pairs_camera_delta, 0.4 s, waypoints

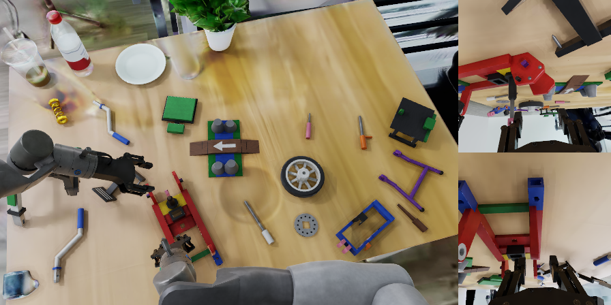R -130 206 800, -23 -3 97, -89 42 -19, 33. L -190 57 836, 69 22 69, -16 -88 44, 52. Camera 878, 0 -43 -90

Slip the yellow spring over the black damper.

R: position x=+0 y=+0 z=+0 rotation rx=-0.1 ry=+0.1 rz=+0.0 grip=+1 | L: position x=+59 y=-77 z=+48 rotation rx=-3.1 ry=-6.4 rz=+3.8 grip=+1
